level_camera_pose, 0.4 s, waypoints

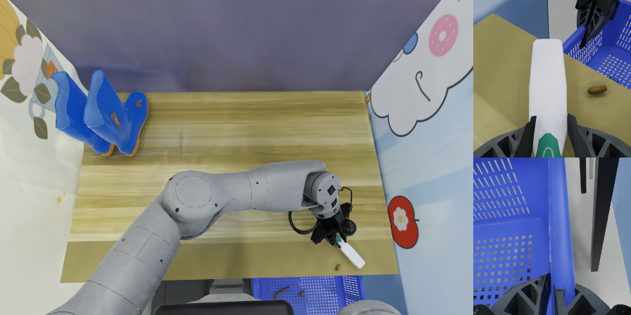R 400 927 -162, -15 73 67, 98 19 1, 2. L 325 811 22, 47 71 -52, -75 1 -67, 26. Camera 856, 2 94 33, 100 -2 0
R600732210485573567598519501002 L581703255547571448425501433026

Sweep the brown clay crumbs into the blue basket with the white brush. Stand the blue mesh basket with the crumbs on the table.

R600732210486574566598518500000 L581704255547571448425501434000
